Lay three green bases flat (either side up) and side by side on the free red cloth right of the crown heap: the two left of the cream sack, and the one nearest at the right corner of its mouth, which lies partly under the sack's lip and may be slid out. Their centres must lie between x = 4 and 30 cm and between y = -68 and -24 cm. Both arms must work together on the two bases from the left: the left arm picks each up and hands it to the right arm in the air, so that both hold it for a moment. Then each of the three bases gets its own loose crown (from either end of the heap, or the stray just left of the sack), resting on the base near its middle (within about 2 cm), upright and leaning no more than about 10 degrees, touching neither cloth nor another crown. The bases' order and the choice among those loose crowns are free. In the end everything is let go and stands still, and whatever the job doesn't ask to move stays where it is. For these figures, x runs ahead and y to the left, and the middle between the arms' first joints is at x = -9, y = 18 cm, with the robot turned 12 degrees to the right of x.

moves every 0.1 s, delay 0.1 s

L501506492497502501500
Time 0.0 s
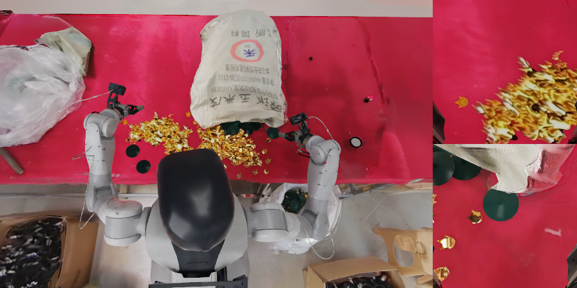C567 R597752380468558575591498541127e606748264 L400733404518555581598500478126e383744288

L502511483495504503500
L502519471491507506492
L503525461488510507493e472482473
L503530454486511509489e467476468
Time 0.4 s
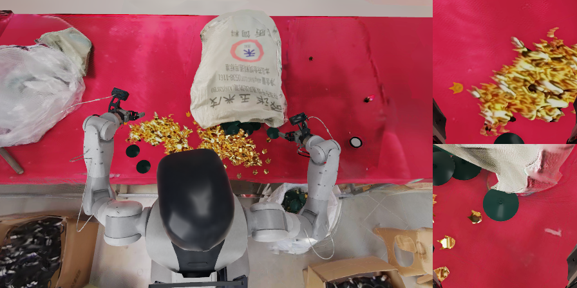C567 R597752380468558575591498541127e606748264 L402739395522564574595502470122e379743284

L502536449484512511493
L506537447484513510489
L504535448484513510493e477473473
L504534448484513510489e475465475
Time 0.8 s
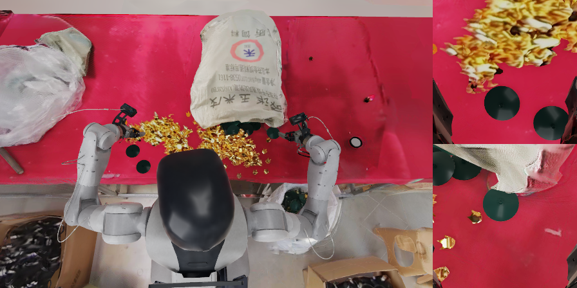C567 R597752380468558575591498541127e606748264 L405752375524581553588505452109e370735273

L503537447484513511493
L505539447484513510490
L506540450484513509494e488473490
L505537458487510507500e488470492
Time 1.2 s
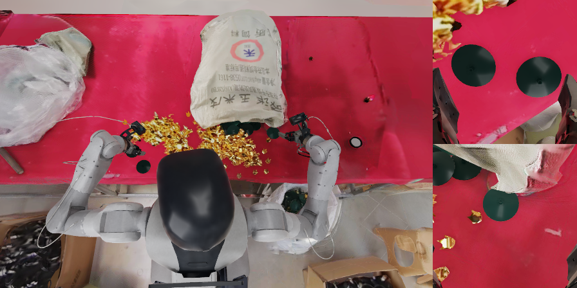C567 R597752380468558575591498541127e606748264 L407767355519593530576505436097e363725265

L502535465491507506500
L502527475494504503500
L502519482495503501500e495483499
L501509492e495483502
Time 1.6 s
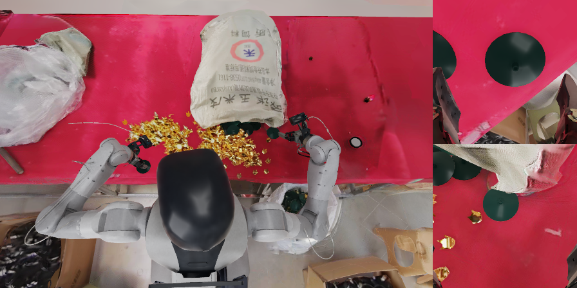C567 R597752380468558575591498541127e606748264 L408779343516597517570501429096e360718263

L498503496
hold
hold
hold
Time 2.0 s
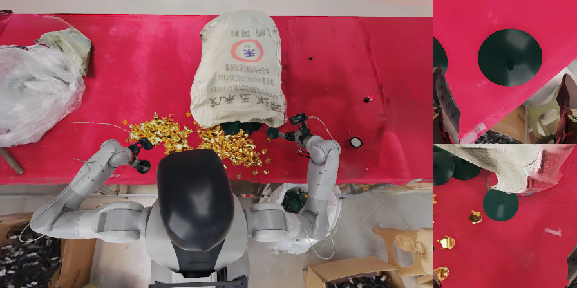C567 R597752380468558575591498541127e606748264 L408781341515598516569501428096e359715263

hold
L501502497
L501504495
L501511495e497490500
Re506491495 L500517497e498493502
Re507490494 L499521496
